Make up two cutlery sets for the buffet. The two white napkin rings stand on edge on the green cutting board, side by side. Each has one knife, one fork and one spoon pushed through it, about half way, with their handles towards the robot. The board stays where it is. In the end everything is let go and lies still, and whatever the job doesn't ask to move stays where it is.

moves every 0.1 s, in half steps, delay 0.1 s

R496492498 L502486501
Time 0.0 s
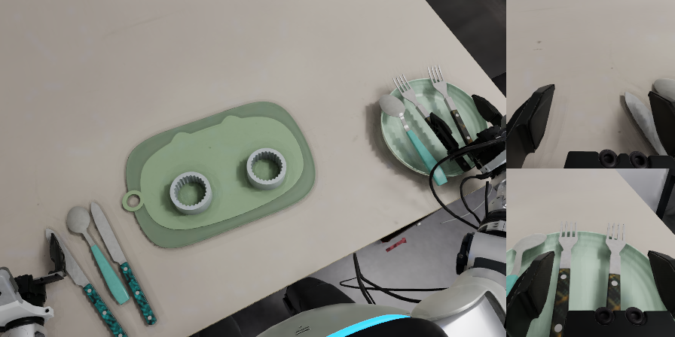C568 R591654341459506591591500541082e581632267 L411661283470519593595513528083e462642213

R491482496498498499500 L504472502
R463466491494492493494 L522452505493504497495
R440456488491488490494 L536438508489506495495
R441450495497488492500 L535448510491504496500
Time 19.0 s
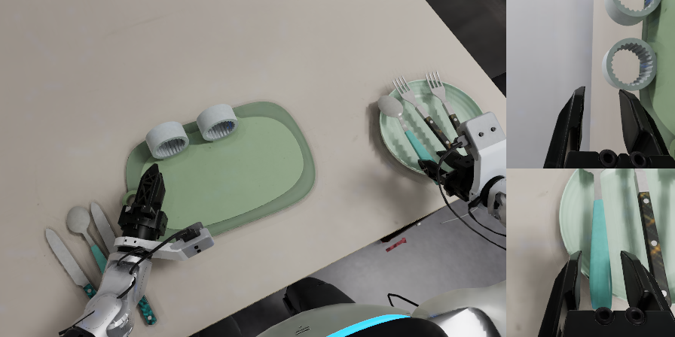C568 R578661318467565569591503541033e593589265 L466647307513508599505599491029e445621224

R494514508 L482500471497472462500
R493506506 L482502471497472462500
R493500506 L482502471497472462500
R491498505502498501467 L482504471497474462500
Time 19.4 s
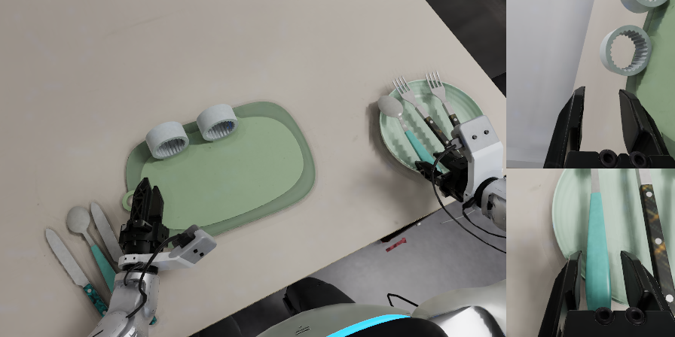C568 R579663318468565569591502541033e593592265 L462647302497509600529595492029e446623220

R492498503500498500467 L483504469497474462500
R490498502502498501481 L483506469497474462500
R490498502502496501481 L483506469497472462500
R492490503502496501481 L485506470497472462500
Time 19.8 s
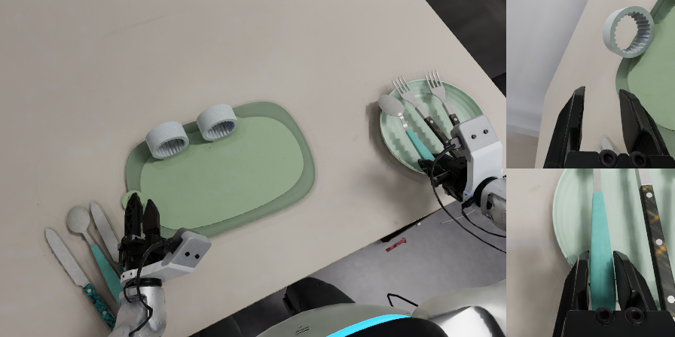C568 R578663319468565569591502541020e593592265 L459649296483514598550586497029e447624215

R495480502 L487506469497474462500
R487464499 L487508469497474462500
R477454497 L487508469495474459500
R452464491498500506490 L487508469497476462505
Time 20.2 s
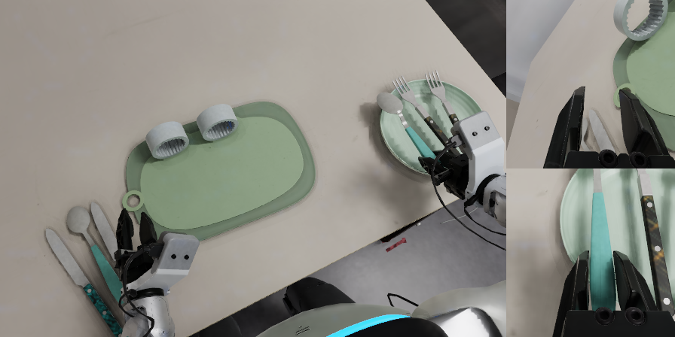C568 R576657318467564569590501543020e592589265 L456650291471521593568573505029e448625211

R432480482497498507490 L491508470496478464500e513510475
R433490483498496506490 L494506478498484473500e510510480
R432494482498494504490 L492502482499484476500
R425496482498494504490 L493506480497484477500
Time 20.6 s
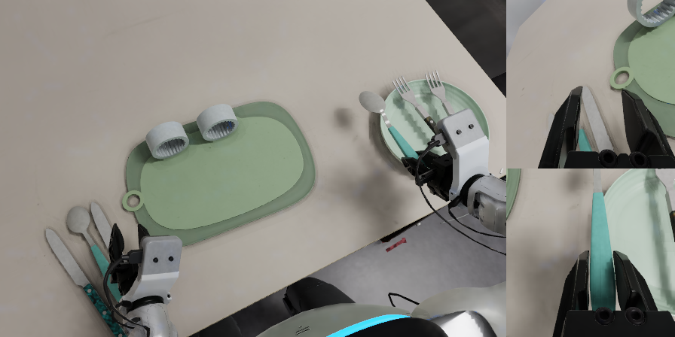C568 R566655316464565567590504544020e591585264 L454651286464527589579560513034e450626207

R418498479498494504490 L495508476496484472500
R414500477498494504490 L495510476496484472500
R414498477498492504490 L495508476496482472500
R416496478498492504490 L496506479498482473500
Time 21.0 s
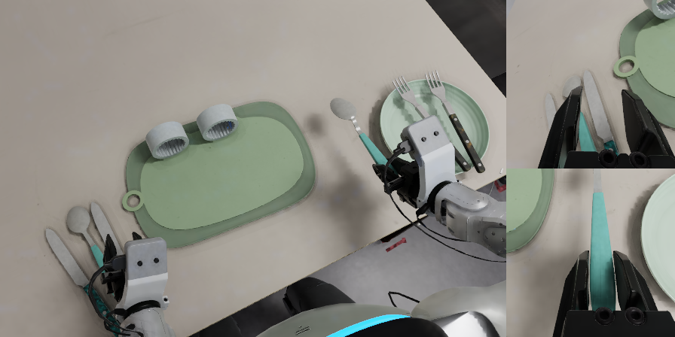C568 R552655312461565566589507546020e592589266 L452651283459535584585548522034e450626205

R416496478498492504490 L497510477496484472500
R414496477498492504490 L496512474495484472500
R417496476500492504490 L497508477497484471500
R419496477501492503490 L497508477497482471500
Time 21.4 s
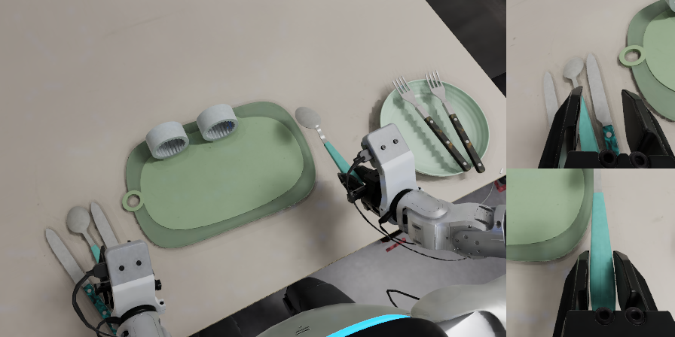C568 R537655309457565563587510549020e592598269 L450653279456543579589535530034e451626203

R419496477501492503490 L495508476497482471500
R422494478501492503490 L495510476496482472500e496484488
R426500475 L496510474497482471500
R433504474 L496510474497482471500
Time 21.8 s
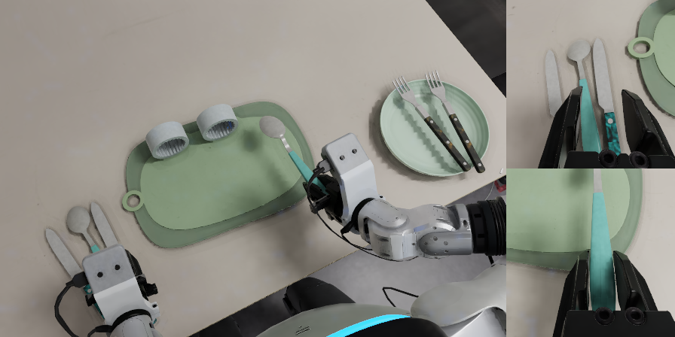C568 R524655305454564561585512551020e587610275 L448653275455550573589522540034e451624201

R441506475 L497510475497482471500
R457504484e463554511 L498506480497484475500
R463504485e467544506 L497508481498486480500
R467498491 L498508484497490481500
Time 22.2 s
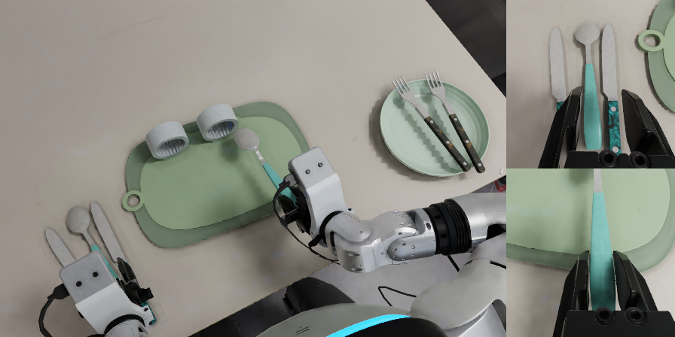C568 R514658301454566560585512552020e580621279 L447654271455558568587510549034e451622199

R473496493 L499508487498492484500
R475498492 L501506487497492486500
R479496493 L500508489498494490500
R481494494 L500508489498494490500
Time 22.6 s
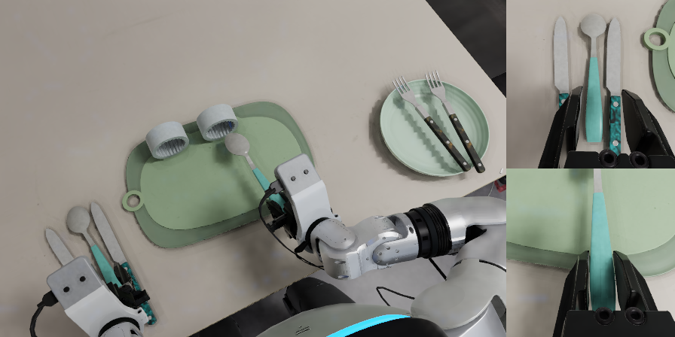C568 R511659300455566561585511551020e576625279 L446654270456561566585504552034e451620197

R479492493503496503490 L500508489498494490500
R477494493503496503490 L500508489498494490500
R480494492 L500508489497494492500
R483492493 L501508492496496494500
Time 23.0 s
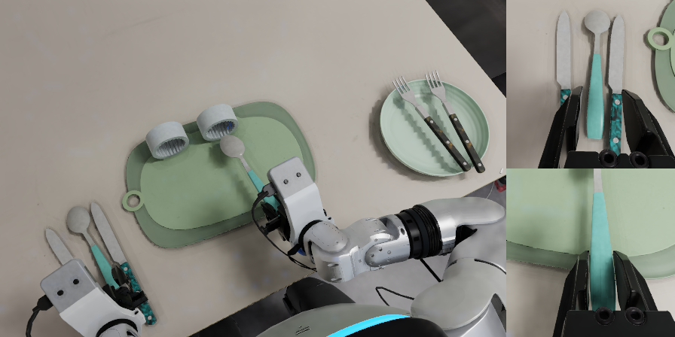C568 R509660299455566560585511552020e574627280 L446655269457562565584501555034e452620197

R488488497503496503490 L501508492496498494500
R490488498502496505490 L502506494
R491490496 L502506494
R491490496 L502508494
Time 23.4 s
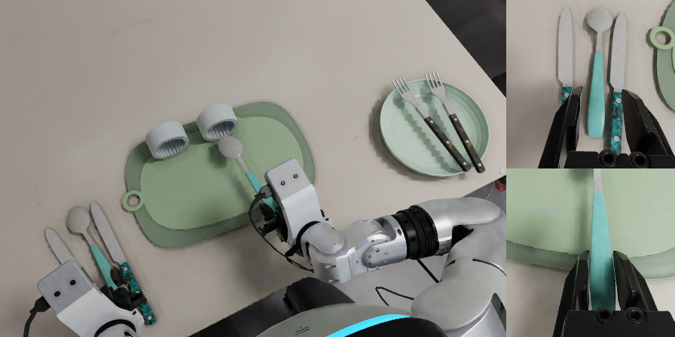C568 R509660299455565561585510552019e573627280 L446655269457564564583500556034e451619197

R491490496 L502506496
R493490497 L502506496
R494492498 L501504498
R496494498
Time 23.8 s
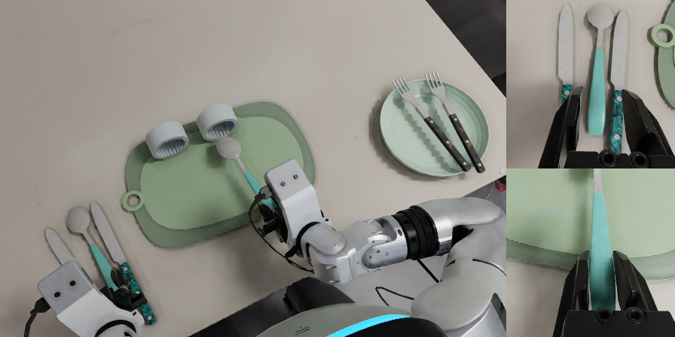C568 R508659298454565560584511553019e573627280 L446655268457564563583500556034e451619196

R497496501
hold
hold
hold
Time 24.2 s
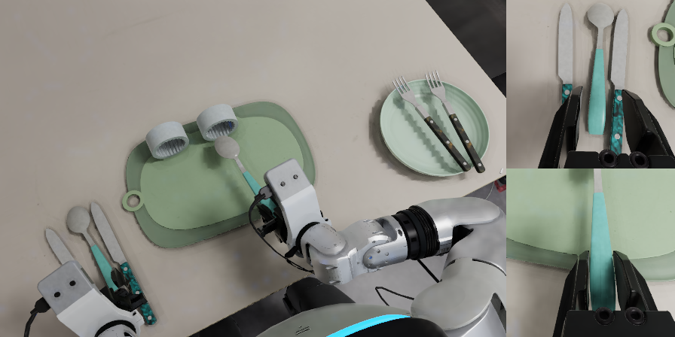C568 R508659298453564561584511553019e573627280 L446656268457565563583500556034e452620197

hold
R499504502500502500490 L499506502
R498506504500504500490 L496514505
R497510512501506498490 L489528511501498503500
R494512519499508497490 L484538517501496503500
R492510529499506497490 L485542515
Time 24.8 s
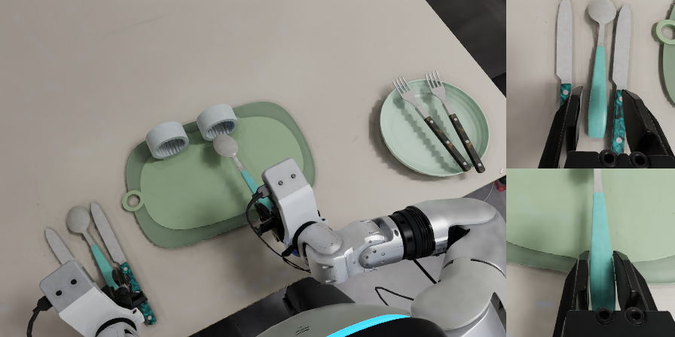C568 R506659300454564562585512551019e572628280 L445660270457565563582499557034e452622197

R491506533 L486542512498498504500
R490506535 L491536507
R488506534 L495528507
R488506534 L496518505
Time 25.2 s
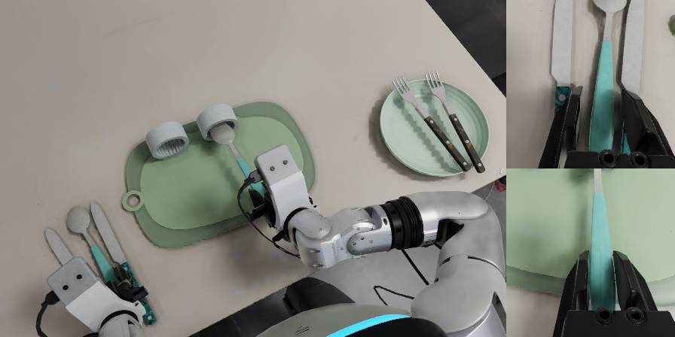C568 R504660306455563563586511550019e569627283 L443667271456565562581500559034e454627199

R488506534 L500514504
R489504537 L498504504
R489504537
R486504538499502497490 L502502501500502500467
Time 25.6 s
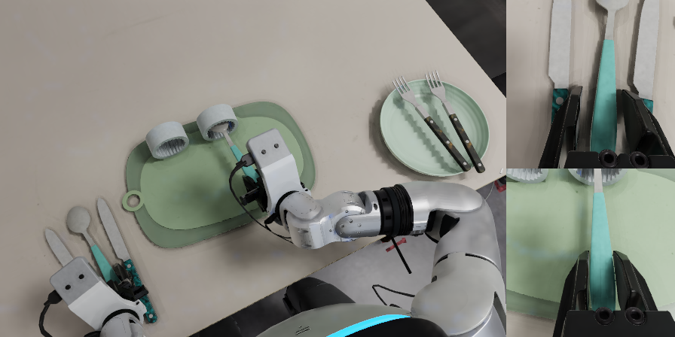C568 R501660312455564563586511550019e566626285 L443668271456564562581500558034e455628199

R483504536501504498490 L502502501500502500467
R475506539506510496490 L498502499499500502482
R471508542509516493490 L498502499499500502482
R473510543513520490490 L498492499499500502482
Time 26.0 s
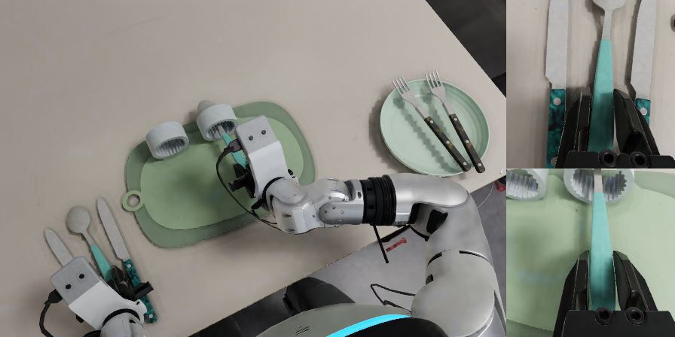C568 R495661317458563565587509548019e560626286 L443668272456564563582499558019e454628199

R481510546515522489490e443518496 L501482498
R491512537512518492490e459516494 L503462499
R498512530511514494490 L508442508503502497490
R507510520506508496490 L519450512504506495490
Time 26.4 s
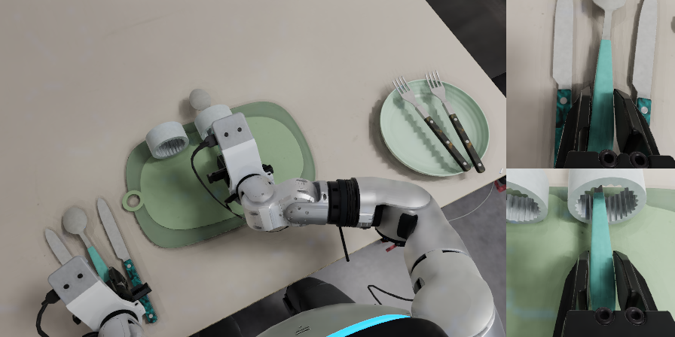C568 R492663323467560573592502540019e552629286 L443664271455565561582502558019e453626200

R502508510 L527462518505510493490
R505506504 L533474520507514494490
R503504503 L533478520506514496490
R502502501501500498514 L535482521504514495490
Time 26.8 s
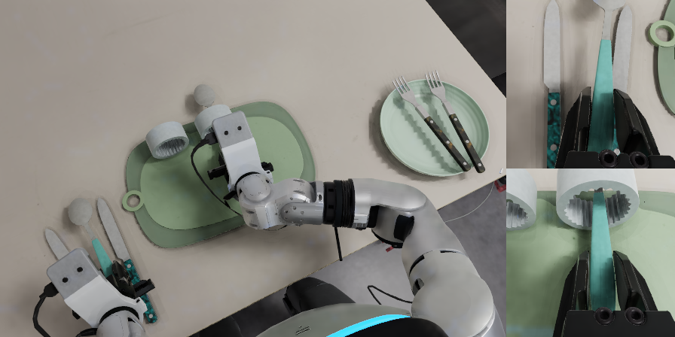C568 R492664324469560574592501538019e551629285 L447659273461565565585499553019e451624201

R501502503501500498512 L539484521504516495490
R501500503501500498509 L540488519503516493490
R502500501 L538488518503516493490
R501488498 L540488519505516493490
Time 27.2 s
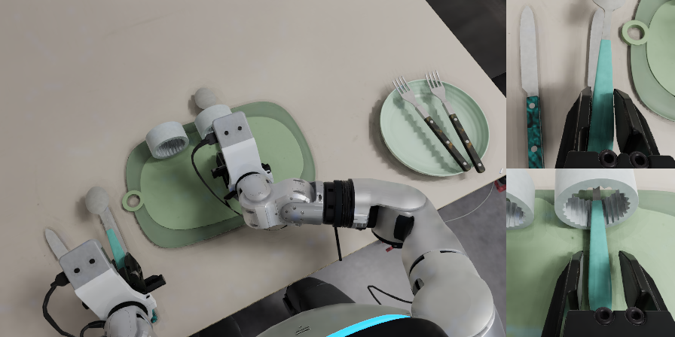C568 R493664324469560574593501538030e552629286 L453657276468565569589496545019e451625203

R502476494 L541488517505516493490
R517460490 L540486519505514493490
R530450486 L540486519503514493490
R550458489 L537488515502514494490
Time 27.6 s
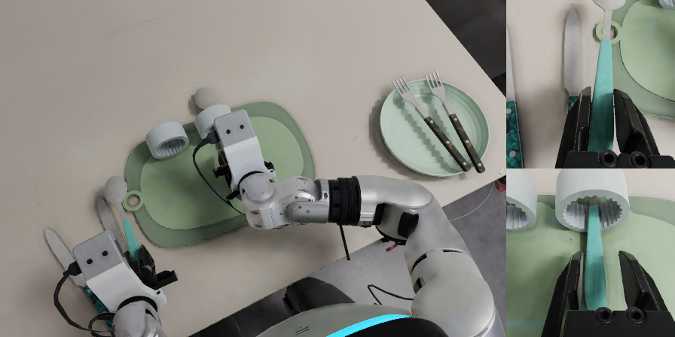C568 R496658323470559575593499538030e556627286 L459656279475564572592493538019e450626206

R564474488495496502500 L534490512502514494490
R569486490495496502500 L530490512502512494490
R567490489495496502500 L527492513502510494490
R567490491494494504500 L528494512502508494490
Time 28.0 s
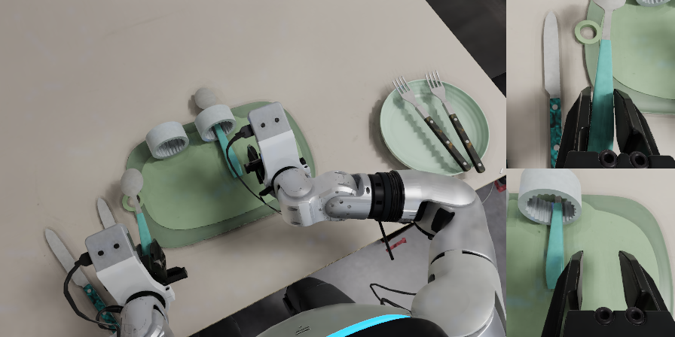C568 R509655323470559575592499539030e568623285 L463655281481565574595492531019e450627208

R574492494495496502500 L526496511502506496490
R546492493497496503500 L520494508503504497490
R544492494496496505500 L520496508
R558494496496498505500e554472464 L520498510
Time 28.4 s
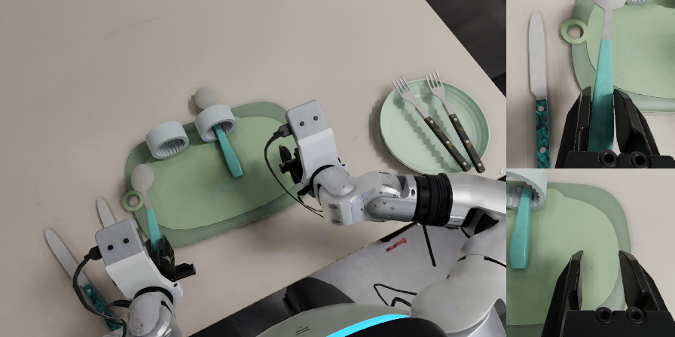C568 R520654322467560573591500542030e580618281 L466655282483565574595490530019e450629211

R579494498e563458453 L521498513
R546490498 L513498510
R547486502500496504500 L514498508
R558492501 L517498511
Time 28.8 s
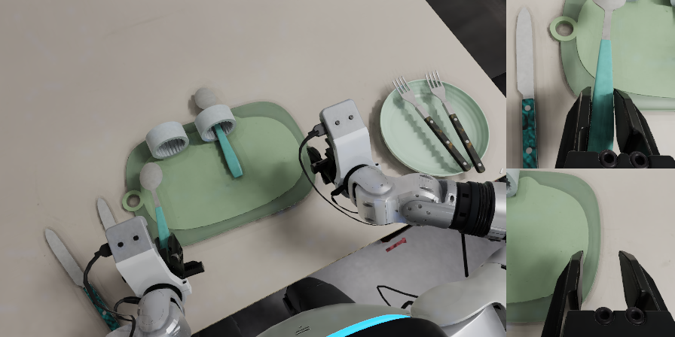C568 R531654321466561571591501542030e588611274 L469656283484565574595490530019e451631213

R580492501 L521498513
R548490500 L513498510
R549488503498498504500 L513498510
R559492503 L517498511
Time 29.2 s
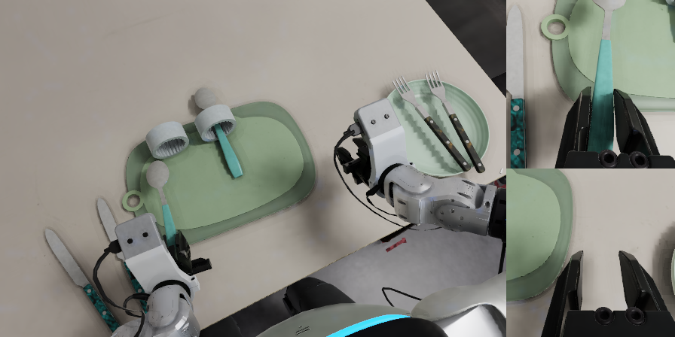C568 R542653321465562570590501544030e592600269 L471656284483565574595490530019e453634215

R585494505 L521500513
R554494505 L513498510
R558492507501502503500 L513498510
R570498503497500501500 L517498511
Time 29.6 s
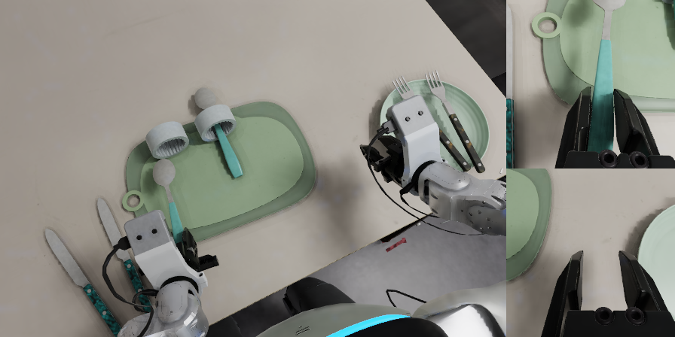C568 R552652321463562569589502546030e592590266 L474657285483565574595491530019e454636217

R594498503 L522498514
R568498504 L515496511
R570498503 L513496510
R582500502496504498500 L515498511
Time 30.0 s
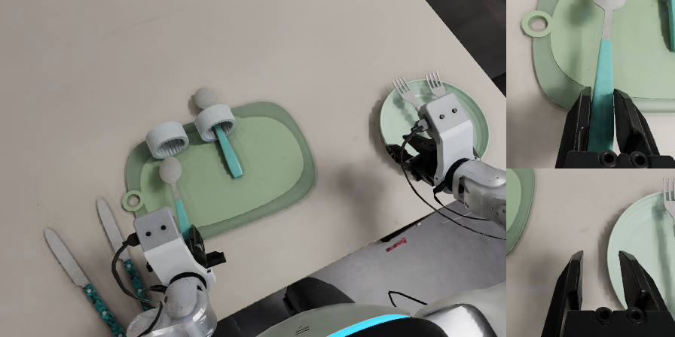C568 R563651321462562569588503547030e590584265 L476658287483565574595491530019e456638220

R601500501498504495500 L521498513
R579498503498504495500 L516496509
R575498503500506496500 L512494507
R573498502498504495500 L510494506
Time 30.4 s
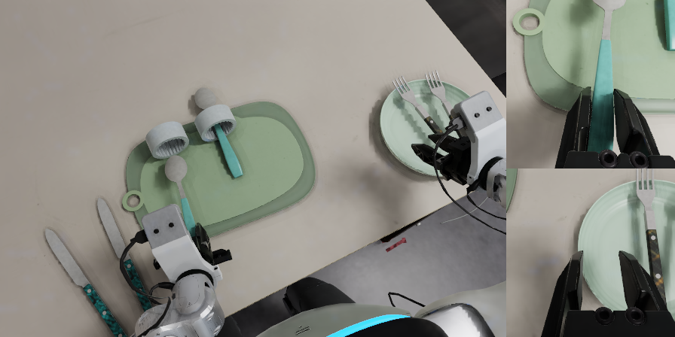C568 R574651321460563567588504548030e590584265 L478659288483565574595491530019e457639221

R575498503500506496500 L510494508
R567498500498506495500 L508494508
R559498499498506495500 L508492508
R552498500499506493500 L508492508
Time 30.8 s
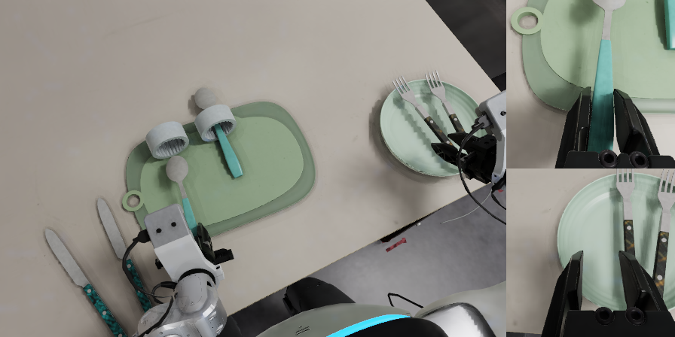C568 R582650322460563567587504549030e591585265 L479659288483565574595491529019e458639221

R546500500500506496500 L508492508
R543500501500506496500 L508492506
R543500501500508496500 L505494504
R543498501499508493500 L504496502
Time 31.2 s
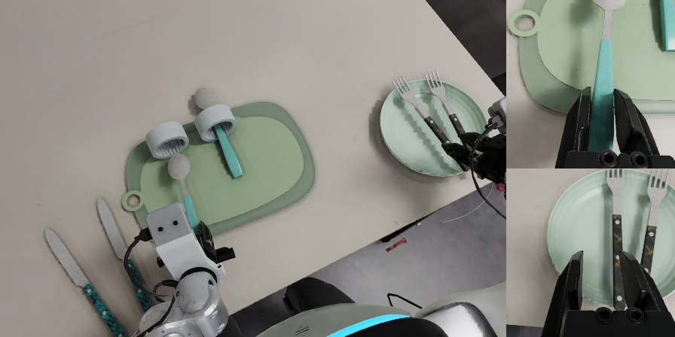C568 R586651322460563567587504549030e591586265 L479659288484565575595491529019e458640222

R541498500499506493500 L502496501
R539498499498506495500 L502496501
R533500499500508496500
R529498499500508496500
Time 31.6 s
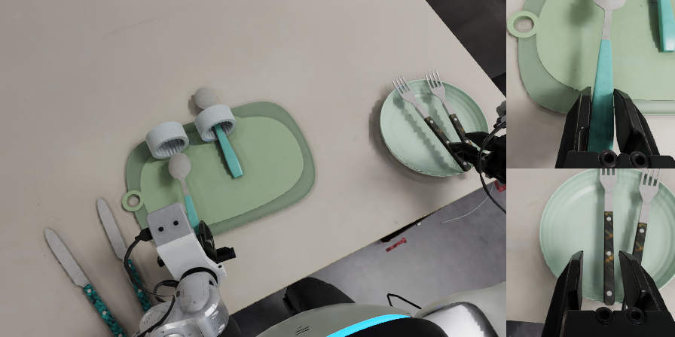C568 R588651322460563566587504549030e591586265 L480658289484564575595490529019e458640222

R524498499500508494500
R523498501500506494500
R522498500500506496500
R523496501500506494500
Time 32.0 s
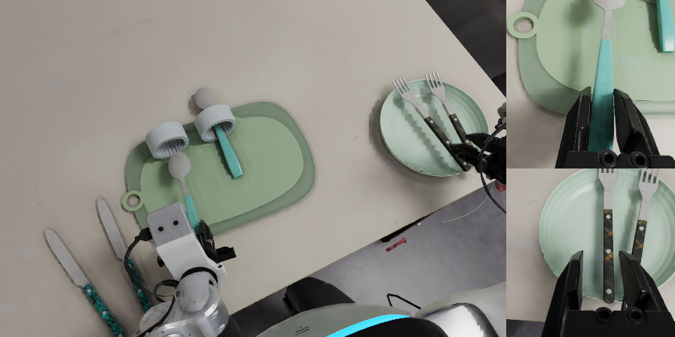C568 R589651322460563567587503549030e592586265 L480658289484564575595490529019e458640222

R519498501500506496500
R513500499
R508498501
hold
